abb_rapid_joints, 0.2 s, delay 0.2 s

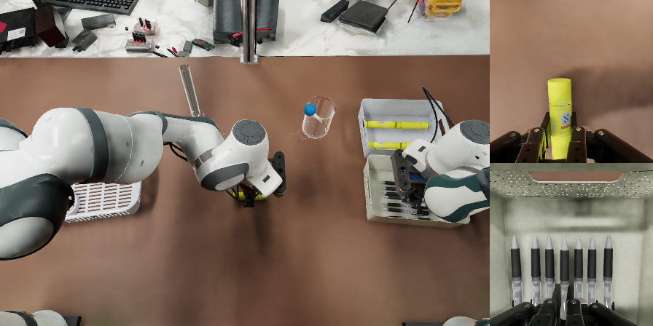R joints -16 11 21 -156 -16 165 -66, 392 -461 26, 0 0 -100, 100 -8 0, 9. L joints -42 41 -12 -102 13 142 28, 397 6 16, 0 0 -100, -100 -1 0, 24. Camera 8 -1 937, 48 2 -88, 2 -100 -2
T_ROB_R: MoveAbsJ [-15.7,10.9,21.2,-155.6,-15.9,165.3,-65.9], vmax, fine, tool0;
T_ROB_R: g_MoveTo 9.2;
T_ROB_L: MoveAbsJ [-42.4,40.9,-11.9,-102.1,13.4,141.8,28.2], vmax, fine, tool0;
T_ROB_L: g_MoveTo 23.5;

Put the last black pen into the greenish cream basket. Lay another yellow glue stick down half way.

T_ROB_R: MoveAbsJ [-18.2,5.5,25.7,-156.5,-7.9,161.5,-71.5], vmax, fine, tool0;
T_ROB_R: g_MoveTo 19.6;
T_ROB_L: MoveAbsJ [-41.8,37.8,-12.5,-103.0,12.7,139.6,28.7], vmax, fine, tool0;
T_ROB_L: g_MoveTo 47.7;
